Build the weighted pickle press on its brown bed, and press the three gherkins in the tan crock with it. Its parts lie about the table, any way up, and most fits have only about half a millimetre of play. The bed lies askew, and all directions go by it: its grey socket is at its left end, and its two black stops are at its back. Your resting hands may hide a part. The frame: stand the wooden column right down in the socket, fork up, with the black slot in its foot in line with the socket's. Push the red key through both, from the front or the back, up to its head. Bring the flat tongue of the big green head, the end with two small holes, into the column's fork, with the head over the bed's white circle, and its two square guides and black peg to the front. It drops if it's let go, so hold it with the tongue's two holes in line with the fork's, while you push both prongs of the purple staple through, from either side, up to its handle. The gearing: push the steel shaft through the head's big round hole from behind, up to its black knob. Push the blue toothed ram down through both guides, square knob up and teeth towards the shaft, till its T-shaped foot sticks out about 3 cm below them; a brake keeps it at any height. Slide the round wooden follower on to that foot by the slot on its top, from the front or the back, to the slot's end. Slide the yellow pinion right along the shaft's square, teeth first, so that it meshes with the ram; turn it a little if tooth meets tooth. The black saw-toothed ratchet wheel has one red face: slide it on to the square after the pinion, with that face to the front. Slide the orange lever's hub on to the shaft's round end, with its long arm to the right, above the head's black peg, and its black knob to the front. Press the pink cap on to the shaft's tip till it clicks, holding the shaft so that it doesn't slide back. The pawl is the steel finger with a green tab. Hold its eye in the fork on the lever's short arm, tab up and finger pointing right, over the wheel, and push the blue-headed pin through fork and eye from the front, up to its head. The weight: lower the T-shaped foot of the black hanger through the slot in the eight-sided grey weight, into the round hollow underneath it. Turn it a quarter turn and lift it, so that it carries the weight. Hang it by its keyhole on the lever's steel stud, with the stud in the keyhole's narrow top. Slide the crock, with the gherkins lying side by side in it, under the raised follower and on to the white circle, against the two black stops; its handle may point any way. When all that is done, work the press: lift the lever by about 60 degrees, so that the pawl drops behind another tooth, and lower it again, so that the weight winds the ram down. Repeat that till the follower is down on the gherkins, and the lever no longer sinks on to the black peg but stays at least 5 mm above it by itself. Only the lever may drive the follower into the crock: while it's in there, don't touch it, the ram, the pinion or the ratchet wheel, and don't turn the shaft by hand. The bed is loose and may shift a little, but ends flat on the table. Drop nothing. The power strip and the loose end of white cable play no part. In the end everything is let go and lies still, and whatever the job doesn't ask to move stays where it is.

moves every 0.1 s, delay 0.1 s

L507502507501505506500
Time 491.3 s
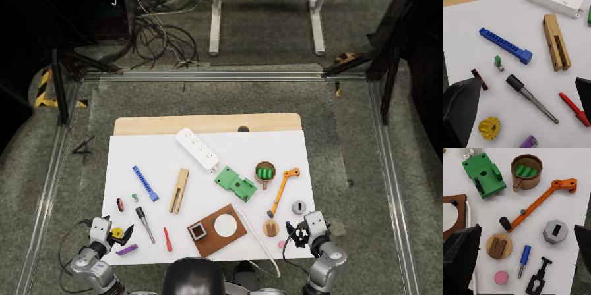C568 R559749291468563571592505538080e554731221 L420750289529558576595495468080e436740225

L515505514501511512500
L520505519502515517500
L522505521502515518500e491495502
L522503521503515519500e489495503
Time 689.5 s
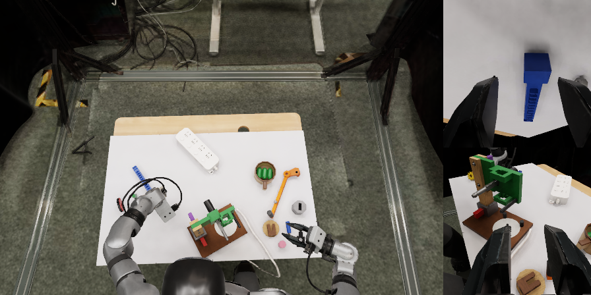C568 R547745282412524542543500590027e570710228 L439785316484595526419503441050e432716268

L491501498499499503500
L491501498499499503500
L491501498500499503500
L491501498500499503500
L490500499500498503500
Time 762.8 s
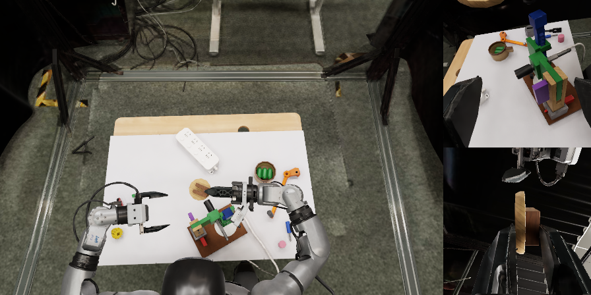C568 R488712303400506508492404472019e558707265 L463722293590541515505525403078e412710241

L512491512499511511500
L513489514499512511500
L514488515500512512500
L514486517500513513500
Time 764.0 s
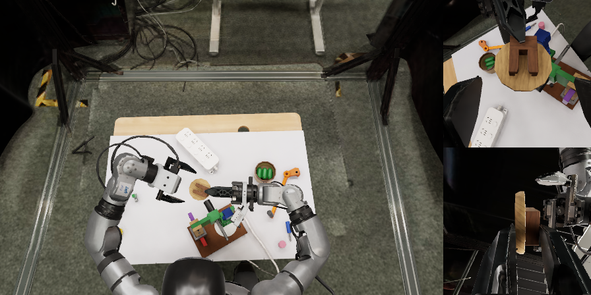C568 R488712303400506508492404472019e558707265 L479708304576563488463528411078e426697270

L507502504e503488502
L504502502
L501503501
hold
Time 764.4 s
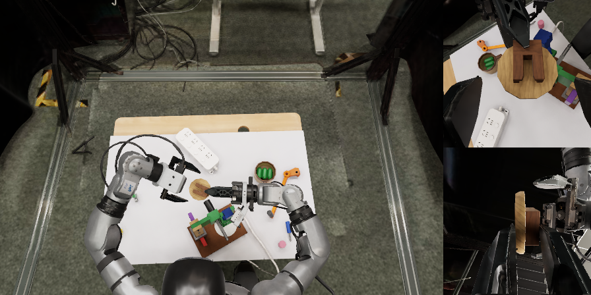C568 R488712303400506508492404472019e558707265 L481709305575565487461527412078e427694270

L499499502
L499499502
L499499502
L499499502
L499499502
L499499502
L498499502
L499499502
L499499502
L499499502
L499499502
L499499502
L499499502
L499499502
L499499502
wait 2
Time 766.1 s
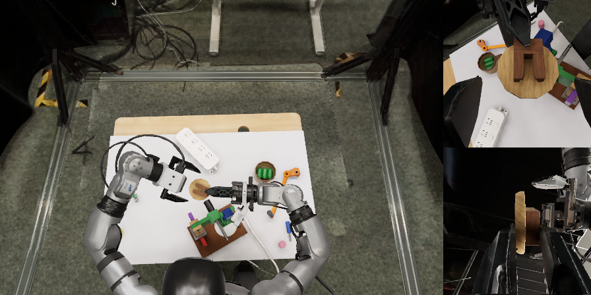C568 R488712303400506508492404472019e558707265 L480709305575565487461527412078e427694270

hold
hold
hold
hold
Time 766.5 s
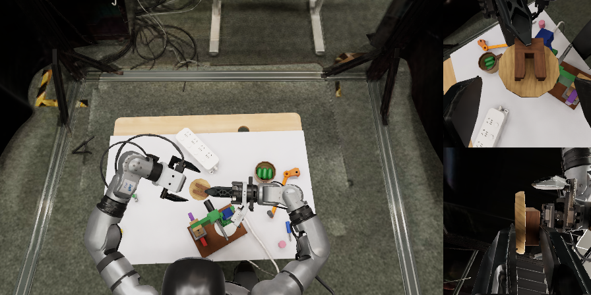C568 R488712303400506508492404472019e558707265 L480709305575565487462527412078e427695270

hold
L502502499
L503504498
L504506498
L503506498
L503506498
L504506499e497495498
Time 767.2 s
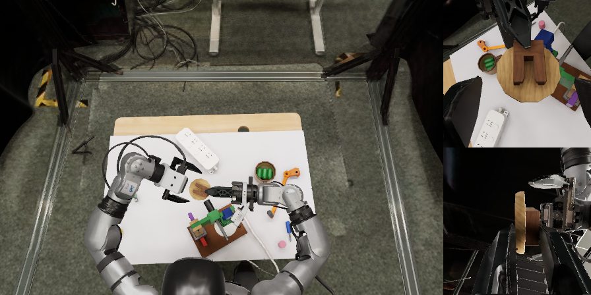C568 R488712303400506508492404472019e558707265 L482710305575565487462528412078e427695270

L505507498e497495498
L505506499
L506507498
L506506499
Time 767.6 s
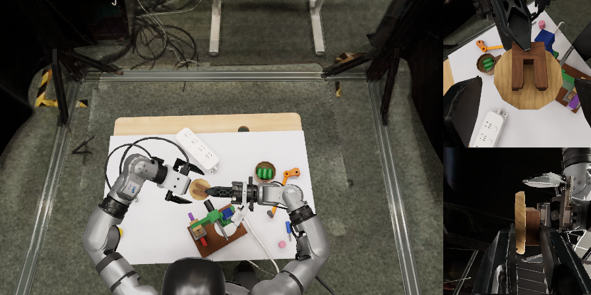C568 R488712303400506508492404472019e558707265 L483712305575565488462527412078e427694270

L506506498
L506506499
L505506499
L506507499
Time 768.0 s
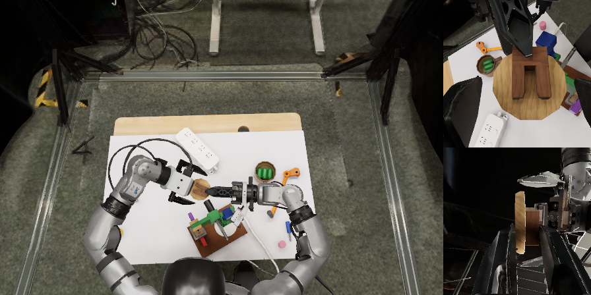C568 R488712303400506508492404472019e558707265 L486713304575565487462528412078e427694270

L505508499
L505508499e499497499
L503506500e499496499
L501503499
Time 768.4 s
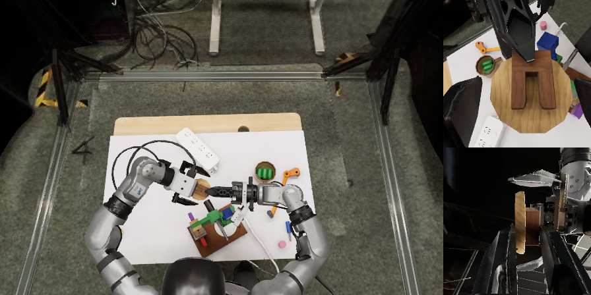C568 R488712303400506508492404472019e558707265 L487716304575565487462527412078e427694270

L500501500500499499460
L500500500501499499460
L500500500501499500460
L500500501500499500460
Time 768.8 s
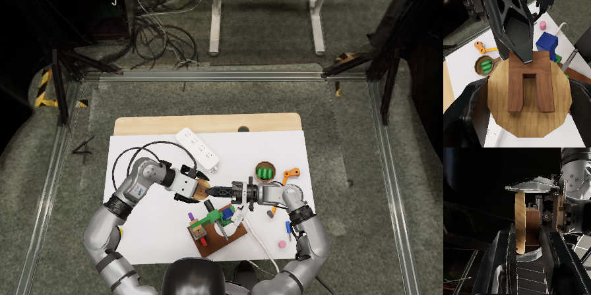C568 R488712303400506508492404472019e558707265 L487716304575565488462527412060e427694270

L500500501500500500460
L500500501500500500460
hold
hold
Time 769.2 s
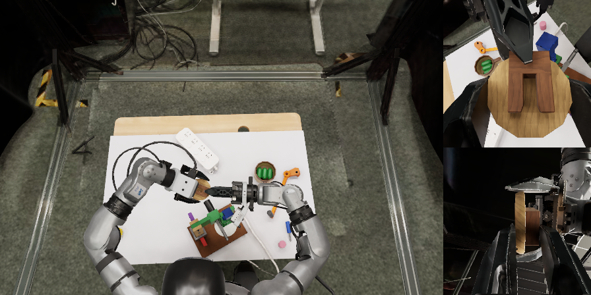C568 R488712303400506508492404472019e558707265 L487716304575565488462527412060e427694270

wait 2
R500500500500500500520 L488499509498497500490
R500500500500500500520 L476498518496494499490
R500500499500500500517 L470497524495492499490
R510500498 L469499526493490498490
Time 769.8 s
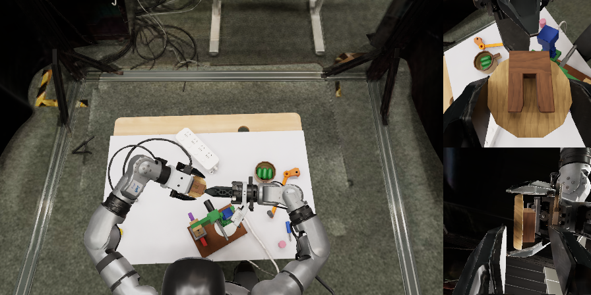C568 R488712303400506508492404472038e558707265 L481716308576565488466523409060e428694271

R519499497 L469501527492488498490
R519500498 L475501522493489498490
R522501499495502499500 L486511521494487497490
R526502498490503499500 L496521523495485496490
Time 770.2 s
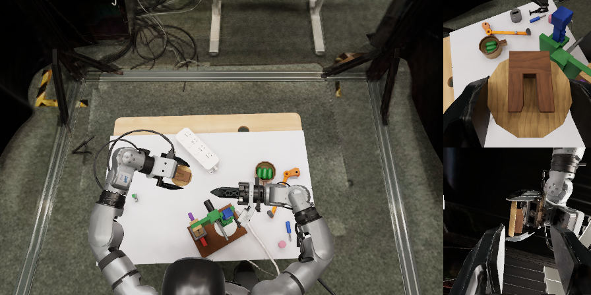C568 R494712302401507508492404473038e561705263 L473717315578562493479515404060e429696272

R521501498485504499500 L510528517498485495490
R509502498482504500500 L520530510501487495490
R502502498484504500500 L521523502502492497490
R501501499484505500500 L524517493505494496490
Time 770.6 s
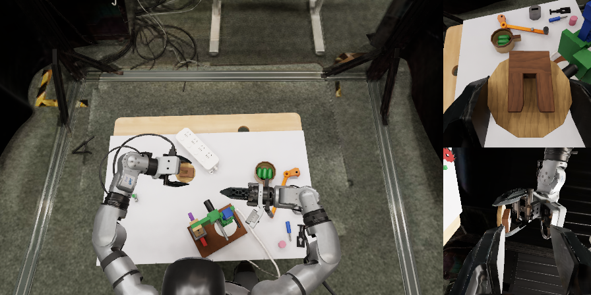C568 R499713302401511512488401491038e563702261 L478727320582558504494515401060e429701271

R500501499482506499500 L525515487508495495490
R499502499478506499500 L524511476510497494490
R499502499477507500500 L522503473511498494490
R499502499478507500500 L517496469511498495490
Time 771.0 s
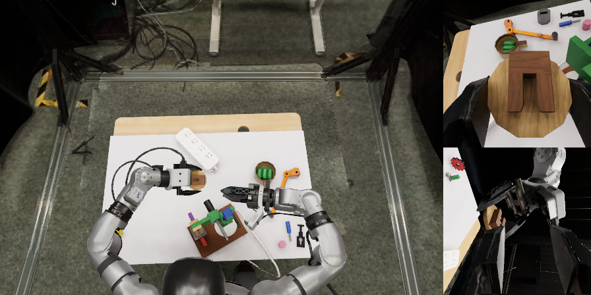C568 R500714302403517517485402513038e565699259 L485733314584553515501525403060e424704266

R500503500480506500500 L516493468509499495490
R499502500484504500500 L512493474507499496490
R500502500483505500500 L508495485504500497490
R501503500481506499500 L504497494
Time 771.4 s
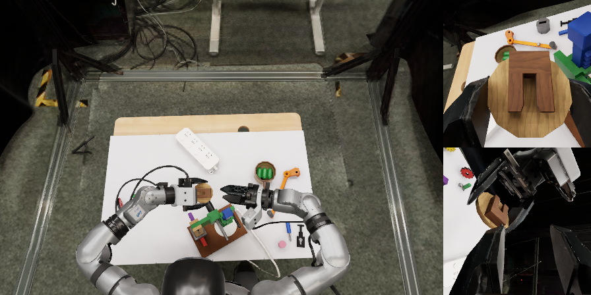C568 R500715302404523519484407534038e566696258 L490731305585548520503534406060e419704261

R500503500478507499500
R500504500477507499500
R500504500477508499500
R500505500477508499500
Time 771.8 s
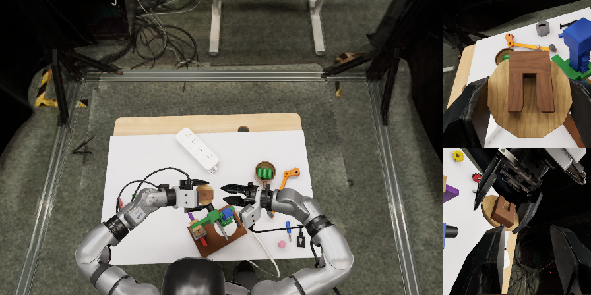C568 R500716302407530520486419557038e567694257 L490731305586548520503534406060e419704261

R501505500477507498500
R501505500477507498500
R502505500477507498500
R501505499477508498500
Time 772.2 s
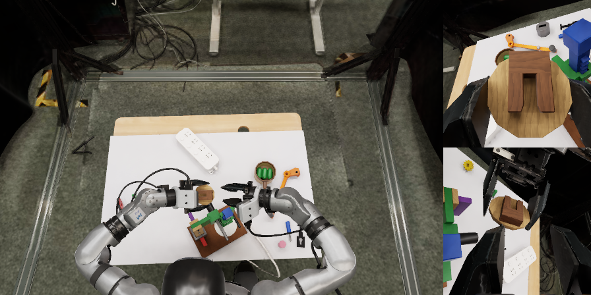C568 R500717301410538519489436576038e567691256 L490731305586547520503534406060e419704261

R501506499477508498500
R501506499477508498500
R498507500483505499500
R495507501489503500500
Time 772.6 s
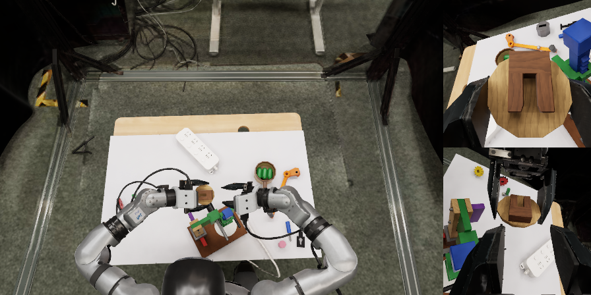C568 R500718301412545516494457590038e567690256 L490731305586547520504534406060e419704261

R493506501494502500500
R494505502495502500500
R494504502496502499500
R493505501496501500500
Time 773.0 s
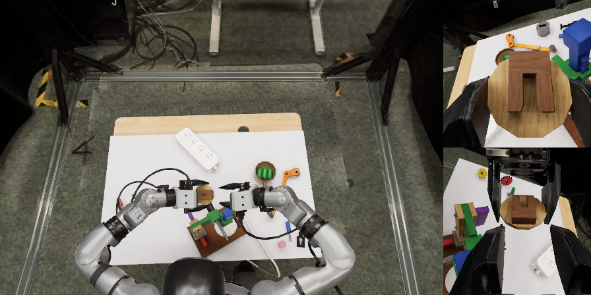C568 R497720301413546514496463593038e566690258 L490731305586547520504534406060e419704261

R495504501497501500500
R497503501
hold
hold
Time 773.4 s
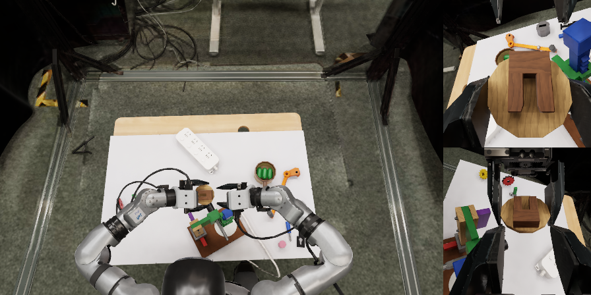C568 R496721301413547514496465594038e565691259 L490731305586547520504534406060e419704261

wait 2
R498501501
R495503502500501499500
R495505502
R495505502
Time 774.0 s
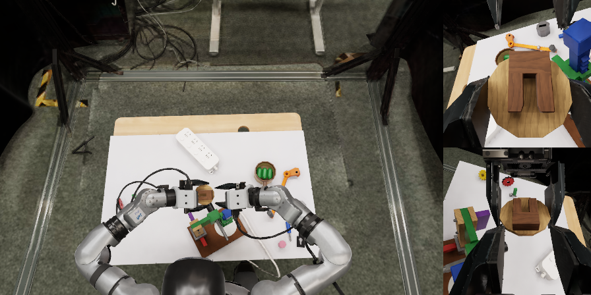C568 R495722302413547515497466594038e565691260 L490731305586547520504534406060e419704261

R494505501
R493505501
R494505501
R494505502
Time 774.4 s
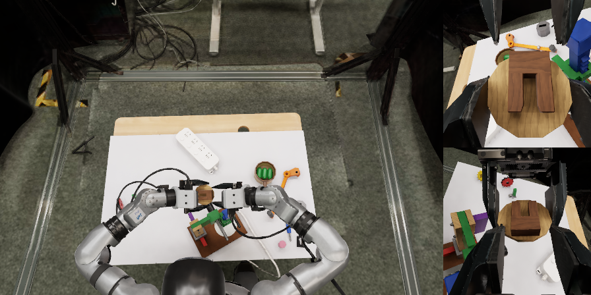C568 R492723302413547514498467594038e564692262 L490731305586547520504534406060e419704261

R494505502
R494505502
R495505502
R495504502
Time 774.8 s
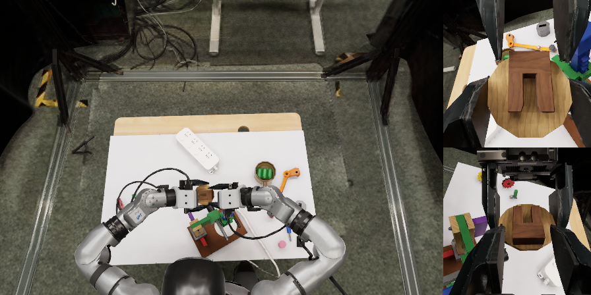C568 R489724302413547514497467594038e562694263 L490731305586547520504534406060e419704261

R494504503
R494505503
R495505503
R498503502
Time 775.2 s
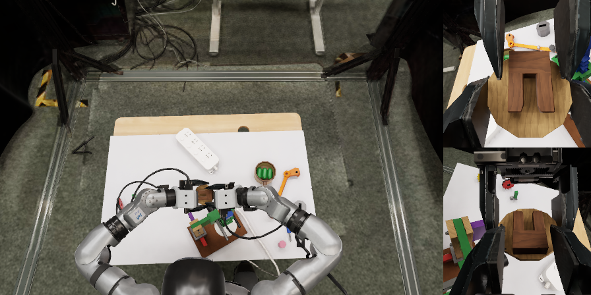C568 R487726303413547514497467594038e561695265 L490731305586547520504534406060e419704261

R500502502
R501501502501500499462
R501501501501500499462
R501501500501499499473
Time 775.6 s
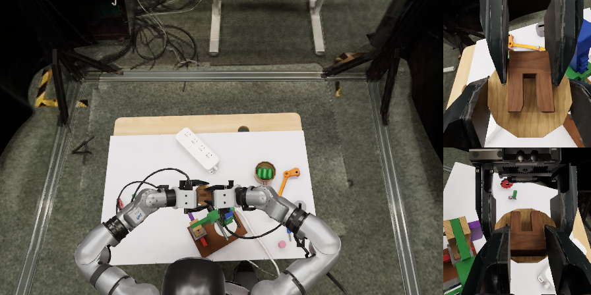C568 R487726303413547514498467594028e561695265 L490731305586547520503534406060e419704261

R501501500501499499473
R501501500501499499473
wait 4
L499500500500499500520
L499500500500499500520
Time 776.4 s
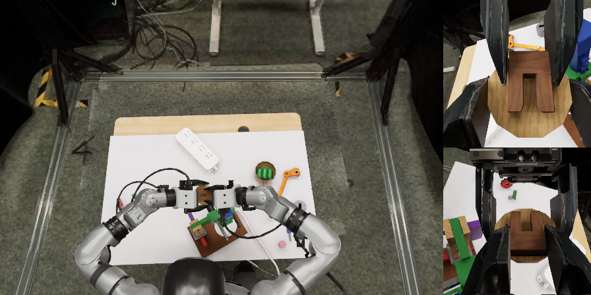C568 R487726303413547514497466594028e562695264 L490731305586547521504534406061e419704260

R515501502500504500490 L493496499500500500517
R529500505501508502490 L488494496
R539499506501510503490 L484491494
R523495503502505503490 L490493494
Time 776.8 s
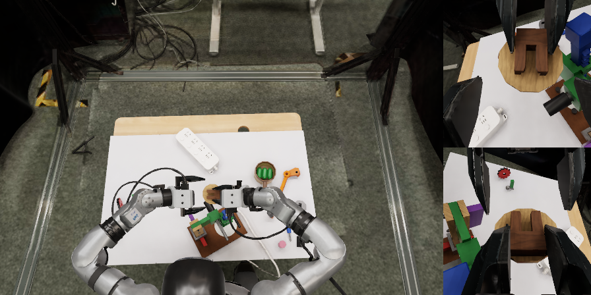C568 R496728305415548521504466594028e564694260 L485729305585548522505535407078e417702258

R524497502503507503490 L486495490498499497500
R530500501502510504490 L478498487496498496500
R539502500502513505490 L471498485496496495500
R523497500503508505490 L484496488497499495500
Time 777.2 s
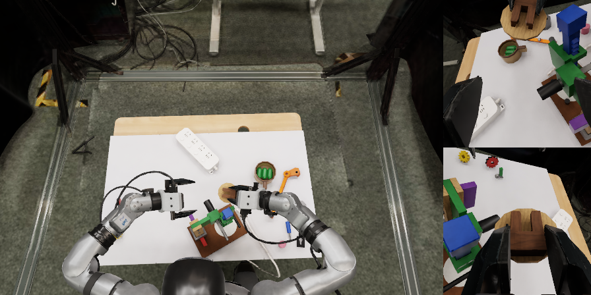C568 R507730305417547530514465593028e568693254 L477729302585547525509532406078e413700252

R522500500503510505490 L484502485496496493500
R527506500503513506490 L480509482494494491500
R533511497502514506490 L474514480493491490500
R530516496502514507490 L476513479494491489500
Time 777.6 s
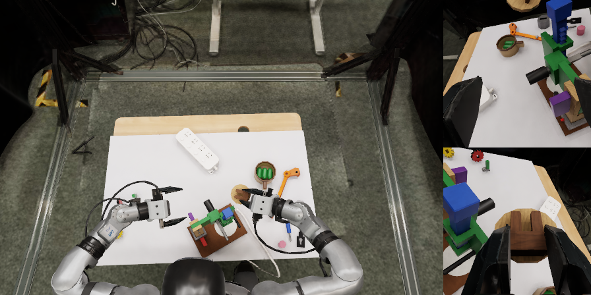C568 R516733304420542542528464589028e570692248 L469732296586542529519527405078e410697244

R529522495502515506490 L473514479493490489500
R525523494502515506490 L474514482494491490500
R519528492502514506490 L473514483494490490500
R516532490501514507490 L472516482493490490500
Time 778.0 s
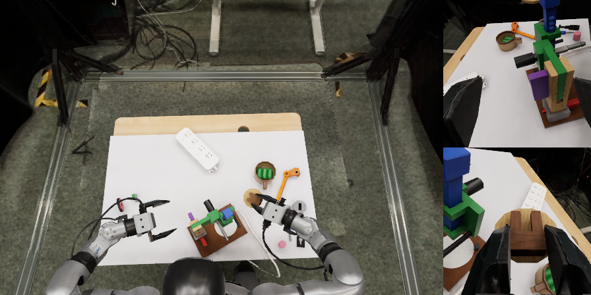C568 R525741303426535557546465581028e571697244 L461737289587534535531518407078e409695238

R515537488500514507490 L468518480492489491500
R512537486499513507490 L468518481492489491500
R508538484499512507490 L468519480492489491500
R505539482498512507490 L468519479492489491500
